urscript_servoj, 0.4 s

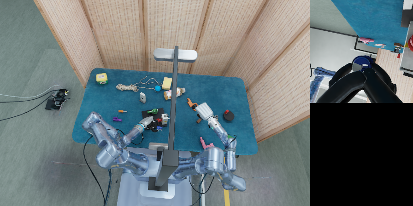R joints -12 -113 89 -96 -57 -39 257, 392 -227 196, 11 49 -86, 69 59 42, 42, tips -33 96 116, -52 128 136, -52 87 95, -55 85 65, -70 83 53. L joints -47 -91 -7 -122 31 69 19, 274 28 125, -22 -91 -34, 96 -15 -23, 35, tips 22 98 118, 45 123 139, 38 76 82, 48 74 63, 62 70 51. Camera -155 32 1297, 47 2 -88, 8 -100 2
servoj([-0.2168, -1.9760, 1.5538, -1.6746, -0.9870, -0.6760, 4.4812]) # right
rq_move(142) # right
set_thumb([-0.033, 0.096, 0.116]) # right
set_index([-0.052, 0.128, 0.136]) # right
set_middle([-0.052, 0.087, 0.095]) # right
set_ring([-0.055, 0.085, 0.065]) # right
set_little([-0.070, 0.083, 0.053]) # right
servoj([-0.8135, -1.5906, -0.1196, -2.1270, 0.5392, 1.2125, 0.3329]) # left
rq_move(161) # left
set_thumb([0.022, 0.098, 0.118]) # left
set_index([0.045, 0.123, 0.139]) # left
set_middle([0.038, 0.076, 0.082]) # left
set_ring([0.048, 0.074, 0.063]) # left
set_little([0.062, 0.070, 0.051]) # left

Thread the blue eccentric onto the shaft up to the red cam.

servoj([-0.0376, -1.8587, 1.6603, -1.5454, -0.9612, -1.0155, 4.1532]) # right
rq_move(124) # right
set_thumb([-0.033, 0.096, 0.115]) # right
set_index([-0.052, 0.127, 0.136]) # right
servoj([-1.4744, -1.0004, -0.1493, -1.9840, -0.7458, 0.3176, 0.3881]) # left
rq_move(255) # left
